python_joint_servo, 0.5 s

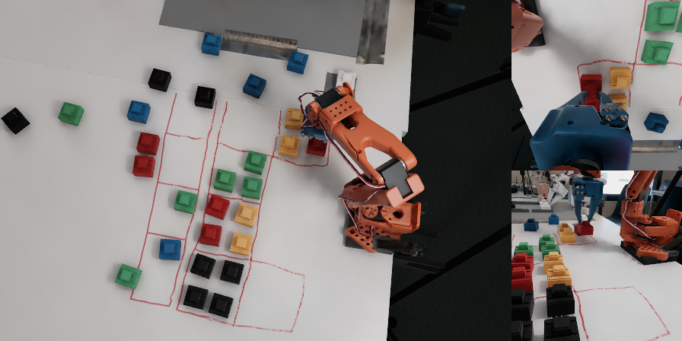R joints 49 -21 38 75 48, 101 -115 55, -2 -2 -100, 100 -6 -1, 15. Camera 150 212 896, 4 -29 -96, -99 -15 0
arm.servo_j([0.847, -0.361, 0.666, 1.304, 0.833])
arm.gripper.move(0.015)

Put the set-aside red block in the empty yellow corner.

arm.servo_j([0.850, -0.305, 0.738, 1.187, 0.827])
arm.gripper.move(0.000)
